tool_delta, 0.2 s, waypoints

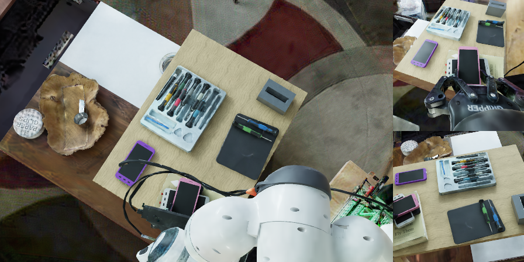R -38 1341 89, 16 76 62, 97 1 -26, 67. Camera 1643, 0 97 24, 100 0 0

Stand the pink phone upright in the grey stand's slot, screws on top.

R536491501499507501459
